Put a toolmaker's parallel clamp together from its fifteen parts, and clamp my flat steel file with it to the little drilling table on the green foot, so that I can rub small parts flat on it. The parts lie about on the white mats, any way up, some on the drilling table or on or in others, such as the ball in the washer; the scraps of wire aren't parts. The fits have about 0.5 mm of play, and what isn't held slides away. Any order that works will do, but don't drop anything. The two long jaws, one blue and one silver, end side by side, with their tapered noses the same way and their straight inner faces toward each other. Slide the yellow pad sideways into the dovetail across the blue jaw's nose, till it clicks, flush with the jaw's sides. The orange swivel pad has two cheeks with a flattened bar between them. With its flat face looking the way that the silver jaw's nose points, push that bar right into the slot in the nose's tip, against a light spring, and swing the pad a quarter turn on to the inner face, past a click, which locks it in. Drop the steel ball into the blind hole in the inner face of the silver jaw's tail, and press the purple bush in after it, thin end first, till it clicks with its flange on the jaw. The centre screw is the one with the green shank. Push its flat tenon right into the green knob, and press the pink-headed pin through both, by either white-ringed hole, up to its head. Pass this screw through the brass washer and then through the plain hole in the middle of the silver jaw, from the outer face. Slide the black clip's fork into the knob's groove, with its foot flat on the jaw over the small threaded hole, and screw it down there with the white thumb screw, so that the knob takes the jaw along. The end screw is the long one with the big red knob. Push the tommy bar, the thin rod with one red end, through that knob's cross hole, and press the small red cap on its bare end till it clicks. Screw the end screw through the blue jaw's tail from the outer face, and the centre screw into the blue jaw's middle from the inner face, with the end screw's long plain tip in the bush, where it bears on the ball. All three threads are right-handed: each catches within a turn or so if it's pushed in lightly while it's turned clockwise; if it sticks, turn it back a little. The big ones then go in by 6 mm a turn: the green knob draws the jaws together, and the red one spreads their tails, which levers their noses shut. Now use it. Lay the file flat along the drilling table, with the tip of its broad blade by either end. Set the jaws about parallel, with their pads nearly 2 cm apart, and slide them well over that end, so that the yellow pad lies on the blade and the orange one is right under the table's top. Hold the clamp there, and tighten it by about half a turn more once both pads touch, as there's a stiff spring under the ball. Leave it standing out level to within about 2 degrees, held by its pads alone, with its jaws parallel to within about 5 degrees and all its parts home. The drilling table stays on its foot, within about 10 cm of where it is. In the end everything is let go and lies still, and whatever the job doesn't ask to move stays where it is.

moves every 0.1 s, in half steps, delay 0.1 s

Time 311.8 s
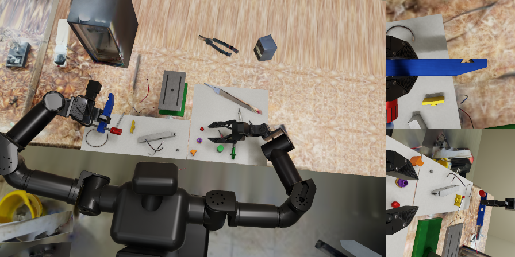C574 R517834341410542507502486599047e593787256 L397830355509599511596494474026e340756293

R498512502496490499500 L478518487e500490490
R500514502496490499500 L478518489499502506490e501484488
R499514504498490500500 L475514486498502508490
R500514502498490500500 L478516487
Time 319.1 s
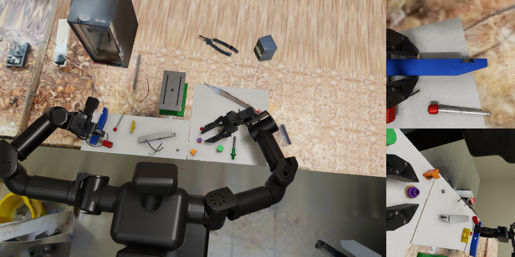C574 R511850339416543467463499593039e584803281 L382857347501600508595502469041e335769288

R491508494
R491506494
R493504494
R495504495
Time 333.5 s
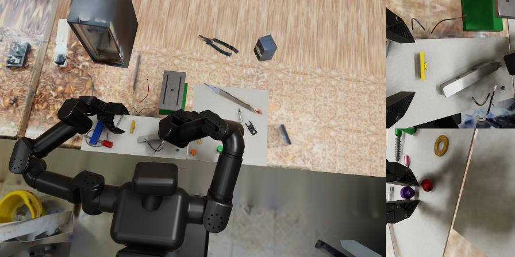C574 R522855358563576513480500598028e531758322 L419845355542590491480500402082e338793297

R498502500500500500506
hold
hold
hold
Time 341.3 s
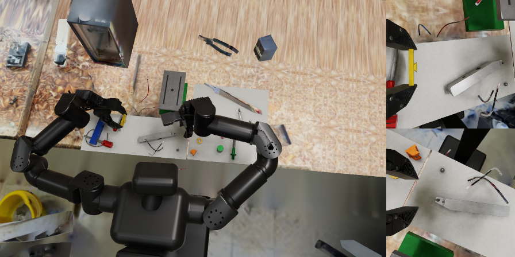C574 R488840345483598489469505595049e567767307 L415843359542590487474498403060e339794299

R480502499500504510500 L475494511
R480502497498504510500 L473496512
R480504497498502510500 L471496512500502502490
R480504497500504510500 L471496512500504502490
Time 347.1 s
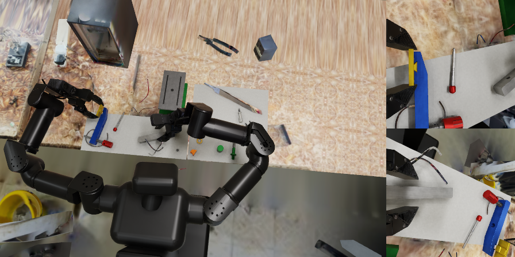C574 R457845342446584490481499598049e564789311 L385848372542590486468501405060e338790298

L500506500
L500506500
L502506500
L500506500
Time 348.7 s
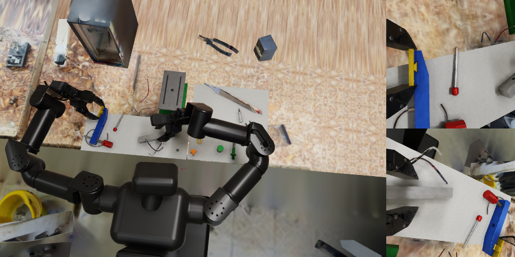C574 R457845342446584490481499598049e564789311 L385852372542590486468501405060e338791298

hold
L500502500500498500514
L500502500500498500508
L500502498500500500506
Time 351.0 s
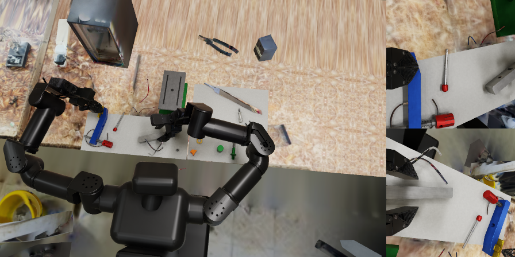C574 R457845342446584490481499598049e564789311 L388843371542590486468500405000e338789297

hold
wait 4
L500504500
L500506500
L500508500
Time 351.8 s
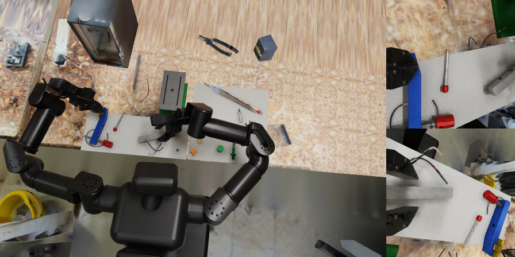C574 R457845342446584490481499598049e564789311 L388843371542590487469501405000e338789297

L500510500
L500512500
L500512500
L500512500
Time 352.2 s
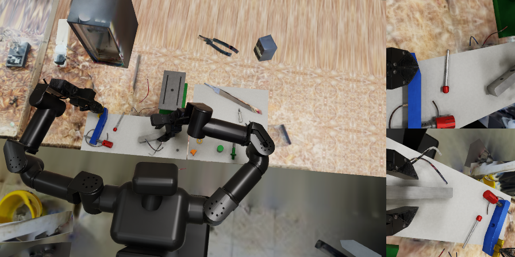C574 R457845342446584490481499598049e564789311 L388845371542590487469501405000e338789297

L500512500
L500512498
L500512498
L500512500
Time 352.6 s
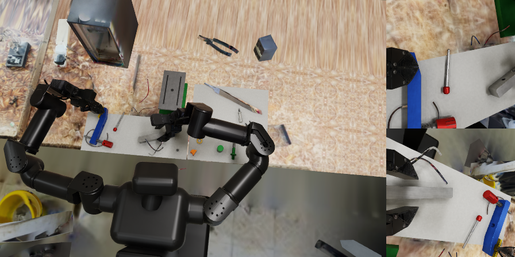C574 R457845342446584490481499598049e564789311 L388846371542590487469501405000e338790297

L498512500
L500512500
L500512500
L500508500
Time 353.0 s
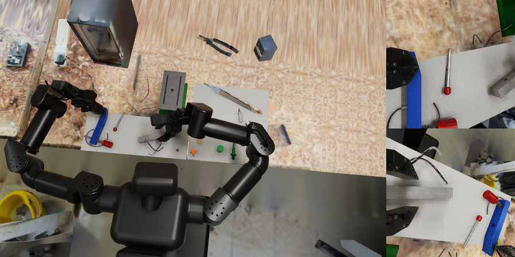C574 R457845342446584490481499598049e564789311 L388848371542590487469501405000e338790297

L500506500
L500506500
L500506500
L500506500
L500506500
L500506500
L500506500
R494508499500500500493 L500506500
R490516498500500500493 L500504500
R489522495498498500494 L500506500
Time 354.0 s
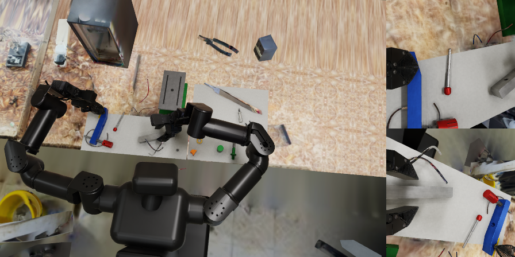C574 R457845343446584491482499598046e563789311 L388848371542590487469501405000e338790297

R491520496 L500506500
R495512497 L500506500
R494512499 L500506500
R492514500 L500506500
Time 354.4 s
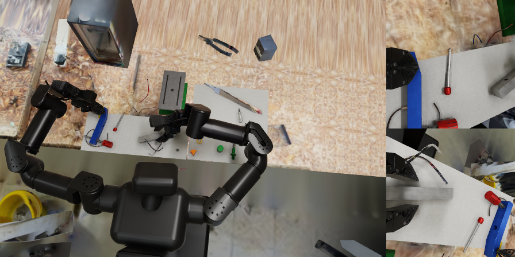C574 R455848342447584490481500598042e562791312 L388848371542590487469501405000e338790297

R490516498 L500506500
R492514498 L500504500
R494512499 L500506500
R494510499500500498500 L500506500
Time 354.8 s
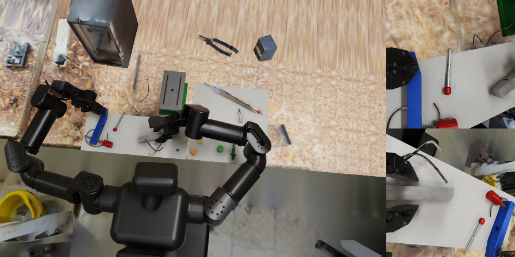C574 R454851342447584490481500598042e561792312 L388848371542590487469501405000e338790297

R494510501 L500504500
R494508499 L500506500
R494508499 L500506500
R494508499 L500506500
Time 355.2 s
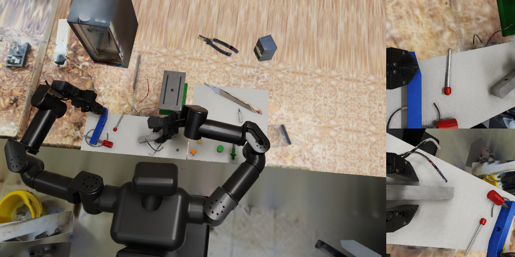C574 R453852342447584490481500598042e561792313 L388848371542590487469501405000e338790297

R494510499 L500506500
R494510501 L500504500
R494508499 L500506500
R494506499 L500506500
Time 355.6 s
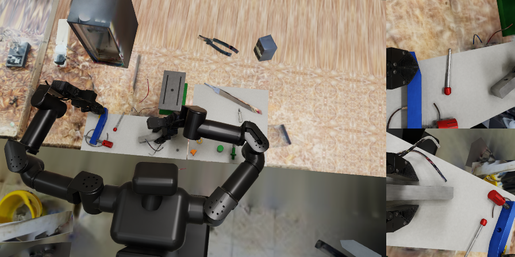C574 R453854341447584490481500598042e560793313 L388848371542590487469501405000e338790297

R494508499 L500504500
R494510499 L500504500
R494510499 L500506500
R494506499 L500506500
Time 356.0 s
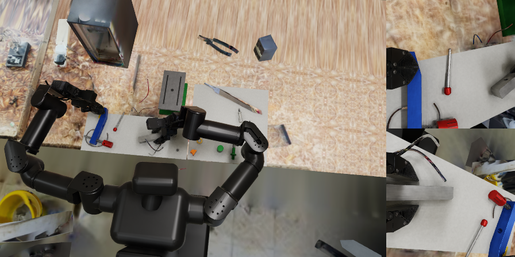C574 R452855341447584490481500598042e559794313 L388848371542590487469501405000e338790297

R496504499 L500506500
L500504500
L500506500
L500506500
L500504500
L500506500
L500506500
L500506500
R500500502500500500460 L500506500
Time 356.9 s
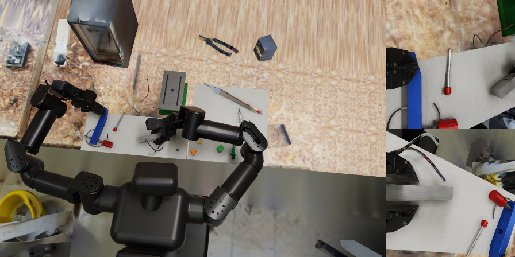C574 R451856341447584490481500598042e559794314 L388848371542590487469501405000e338790297

R500500502500500500460 L500504500
R500500500500500500468 L500506500
R500500498500500500475 L500506500
R500500498500500500475 L500506500
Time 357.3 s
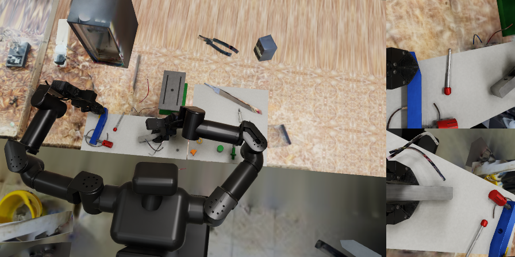C574 R451856341447584490481500598026e559794314 L388848371542590487469501405000e338790297

R500500500500500500475 L500506500
L500504500
L500504500
L500506500
L500506500
L500506500
L500504500
L500504500
L500506500
L500494498
L503482497
L505470497
L504466501500498500500
L503466503
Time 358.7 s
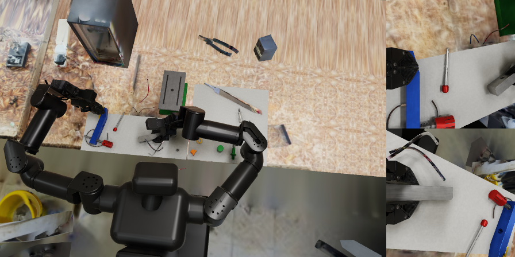C574 R451856341447584490481500598026e559794314 L389845371541590486469500405000e338790297

L504466501
L504466501502498498500
L504470501
L504470499500496500540
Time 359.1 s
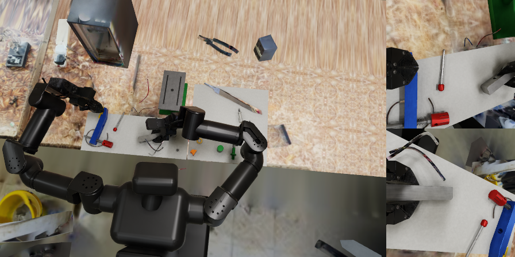C574 R451856341447584490481500598026e559794314 L389839370542590487471500404000e337788297

L511470496498494500540
L511468496500494498538
L512468494500494498519
L509468496500492500508
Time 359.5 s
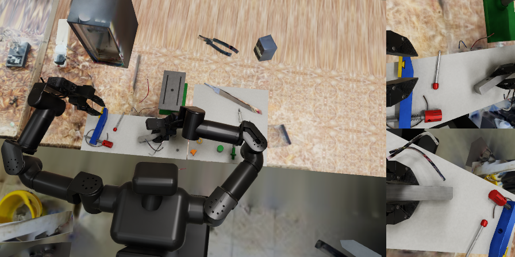C574 R451856341447584490481500598026e559794314 L391834369543589487475499403040e337787296

L511470496500492500500
L512468494500494498500
L511472496500494498500
R502456509 L523450489497482493500
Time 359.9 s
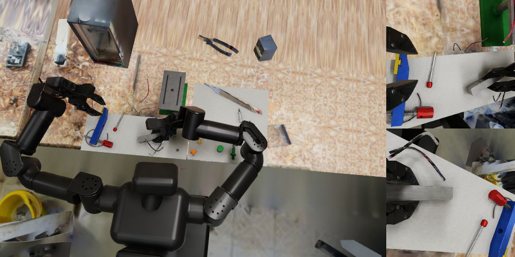C574 R451856341447584490481500598026e559794314 L394829368545589489480498402045e336785295

R504410517 L537428480495472487500
R492396527504504511490 L537424480498470481500
R486412524503508521490 L534436479497472479500
R486438515498512528490e526536475 L527450480495474476500
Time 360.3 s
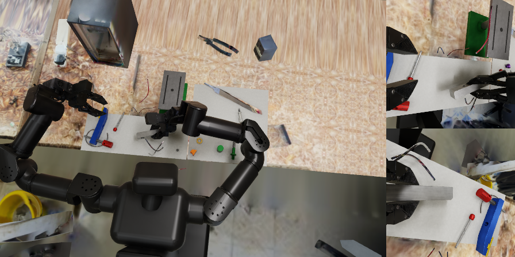C574 R451842343444582489482501598026e559790314 L401817364556582495499494400045e335782291

R483450511496514534490e528554469 L527458482496476474500
R481458504494514536490 L522468483496478472500
R483458502494514536490 L523476481495480470500
R485462505497514532490 L516486483494486472500
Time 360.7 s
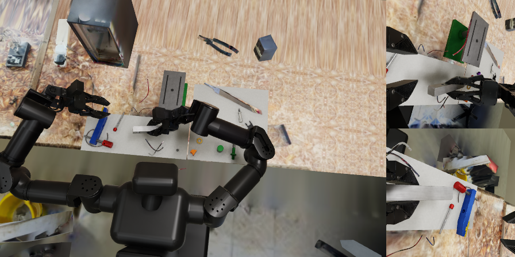C574 R447832345426567493492501600026e565798308 L408808360573569503514489402045e333777282

R489468504496512528490 L512494484495490476500
R489470502497508524490 L511496488497490479500
R489470504497510522490 L511498486497492479500
R489468504497510524490 L511500486495494476500
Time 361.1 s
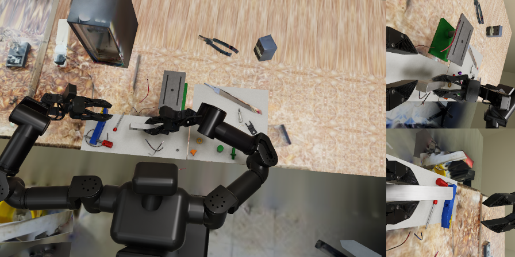C574 R444826345414552498499503600026e568805302 L412805357584554507519484403045e332773273

R489470504499508524490 L511502486495496476500
R489470504497510524490 L511504486495496476500
R489468502497510524490 L513504487496498474500
R491470502497508524490e498540473 L513506487497498477500
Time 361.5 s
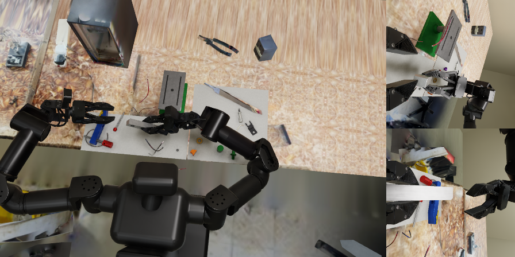C574 R442821346407537503505506600026e570811298 L415805355592538508518478404045e331772268

R491470502497510524490e496542472 L513508487497500477500
R487466501496510526490 L514508485496502474500
R486466499497508524490 L513510487495504476500
R487468501497510524490 L513512487497506477500
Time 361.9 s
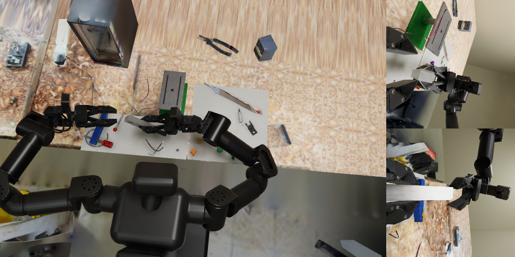C574 R440816347403522508511510599026e569819292 L418805352597521507513474404045e331773267

R485464501498510526490 L513512487498506473500
R488468499497508524490 L513514489496506474500
R488470499497508524490 L513516489495508476500
R490466500499508524490 L513514489499510477500
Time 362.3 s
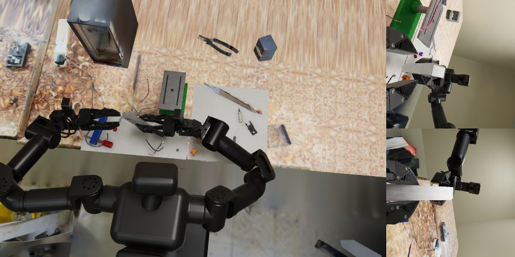C574 R438810347401506515516515598026e568825288 L421807349600504502503471404045e331776271

R490470500497508522490 L513516489499510479500
R494478501499506514490 L510512494497506487500
R494478499499504514490e483526486 L508512494498506489500
R494472501498506516490e479530483 L508510494501508486500
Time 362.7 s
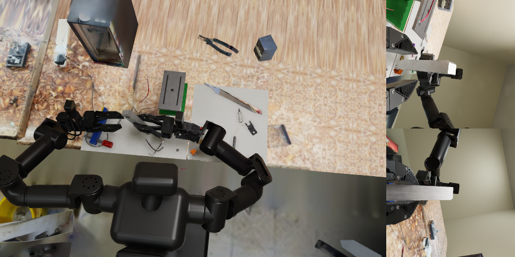C574 R436807348402495520518519596026e565830284 L423809347600491497494470405045e331781276

R492472500498506518490 L510514492499508485500
R494474501500506516490 L508514494499508487500
R496478501499504514490 L506512493499506487500
R496484499500504510490 L509508496500504492500
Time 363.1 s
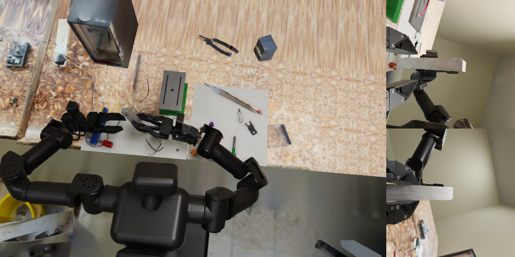C574 R434803348404485524520522595026e562835281 L425810346598482491486471405045e332784281

R496486501500504508490 L511506496
R496486499498502508490 L511502498501502496500
R498484500500502508490 L509502496
R498486500500502508490 L509502496500504498500
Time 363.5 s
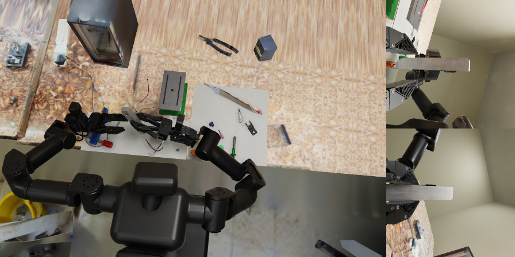C574 R434801348406480526521524595026e560837280 L427811345597478490484472406045e333787283

R498488500501502506490 L509502498500502498500
R498488502499502506490 L509502498501502496500
R498486502499502506490 L509502498
R498486500501502506490 L509502498500502498500
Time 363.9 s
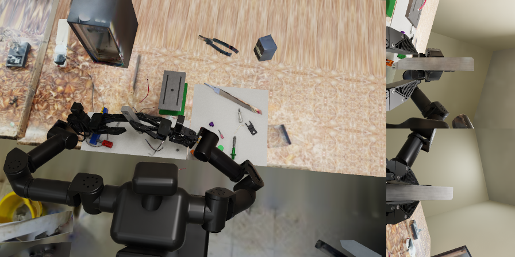C574 R433800348407477527521526594026e558839279 L428811344596477488482472406045e333788284

R500488500501502506490 L507502497500502498500
R498488500501502506490 L509502496501502496500
R498488502501502506490 L509502496
R498488502501502506490 L509502498498502498500
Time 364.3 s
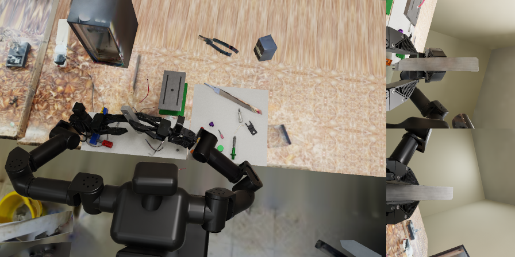C574 R433799348408474529522527594026e557840278 L430812344596475487480473406045e334789286

R500490502499502506490 L507500497
R500490500 L505502497
R502492500
R502492498
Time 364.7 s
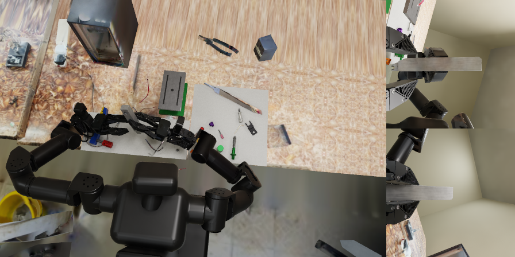C574 R432799348409472530522528593026e556841277 L431812344596474487480472406045e334789286

R500492498
R500490498
R500490498
R502490498
R502490498
R502490500
R502490500
R502490500
R502490500
R502490500
R502492500
R500494498
R500496498
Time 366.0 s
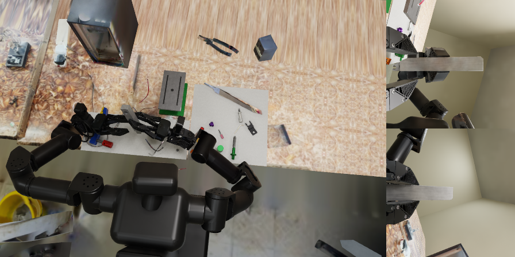C574 R433798349409472530522528593026e556841277 L431812343596474487479472406045e334790286

hold
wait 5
L505500503500502498500
L513502505
L520498503
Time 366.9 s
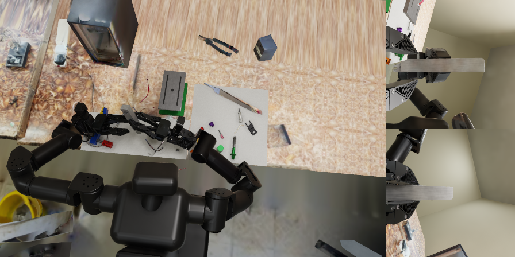C574 R433797348409472530522528594026e556841277 L432812344595473486479472406045e334790287

L521494499
L519492496
L513492499
L511494498
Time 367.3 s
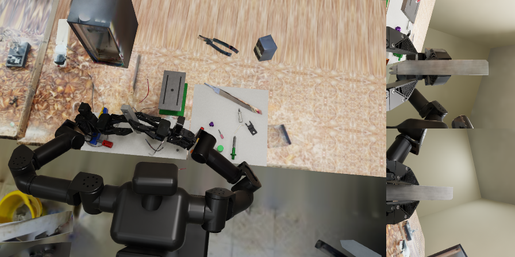C574 R433797348409472530522528594026e556841277 L435812344595473486479472406045e335791288

L511494498
L511494498
L511494498
L511494498
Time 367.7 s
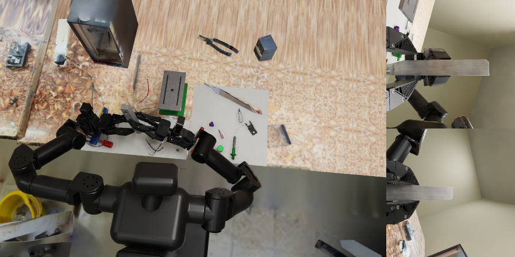C574 R433797348409472530522528594026e556841277 L437811343595473486479472406045e335791289

L511494498
L506494499
L504496499
L502496500
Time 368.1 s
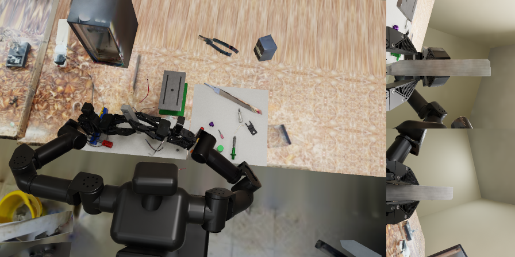C574 R433797348409472530522528594026e556841277 L439811343595473486479472406045e335792289

hold
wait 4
L500498500500500500460
L500500500500500500460
L500500500500500500464
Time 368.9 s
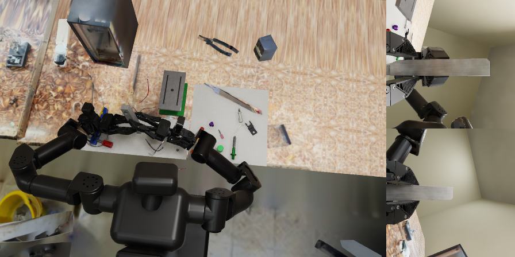C574 R433797348409472530522528594026e556841277 L439811343595473486478472406031e335791289

L500500502500500500474
L498500502500500500474
L498500500500500500474
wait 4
R498500500500500500514
R498500500500500500512
R500502500500500500511
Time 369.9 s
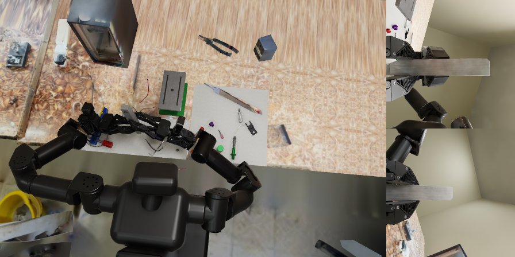C574 R433797348409471530522528594030e556841277 L439810343595473486478472406026e335791289

R500506502
R500506502
R500508502
R500508502
R500508502
R500508502
R500508502
R500506502
R500506502
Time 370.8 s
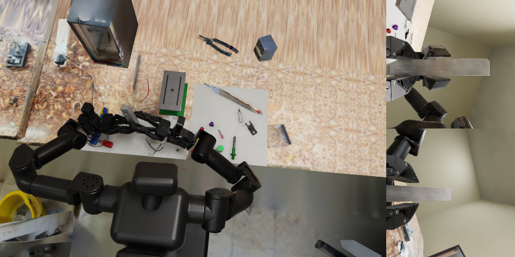C574 R433797348409471529521527594037e556841277 L439811343595473486478472406026e335791289

R500504502
R500504502
R500504502
R500504502
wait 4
R511504496
R522508493
